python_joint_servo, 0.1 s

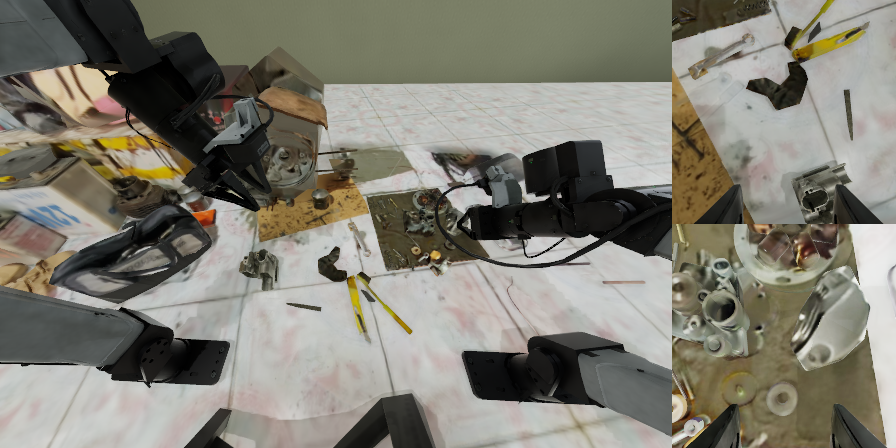R joints 8 60 36 -30 0 0, 278 -294 111, 59 8 -81, 13 -99 0, 44. L joints -19 87 89 -86 33 79, 228 153 240, -10 -55 -83, -98 17 1, 44. Camera -13 4 464, 62 4 -78, 4 -100 -2
right.servo_j([0.132, 1.053, 0.631, -0.519, 0.004, 0.001])
right.gripper.move(0.044)
left.servo_j([-0.334, 1.527, 1.549, -1.493, 0.581, 1.376])
left.gripper.move(0.044)

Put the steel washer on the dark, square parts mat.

right.servo_j([0.129, 1.055, 0.645, -0.525, -0.005, -0.007])
